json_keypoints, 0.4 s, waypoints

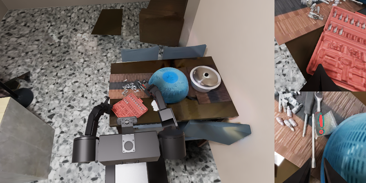R 577 -167 69, 54 13 -83, 53 -82 21, 21. L 442 154 71, 54 -50 -68, -57 -81 14, 0. Camera -176 -41 1226, 54 -2 -84, -7 -100 -2
{"right": {"points": [512.2, -182.3, 168.9, 566.0, -149.8, 64.5, 587.8, -183.9, 73.4]}, "left": {"points": [376.8, 213.1, 152.7, 436.1, 145.4, 72.7, 447.4, 161.7, 69.9]}}

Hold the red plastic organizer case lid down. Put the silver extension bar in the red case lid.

{"right": {"points": [516.6, -177.1, 154.2, 568.4, -145.7, 48.6, 590.3, -179.2, 57.3]}, "left": {"points": [378.5, 211.0, 151.3, 436.7, 143.5, 70.3, 448.2, 159.6, 67.6]}}
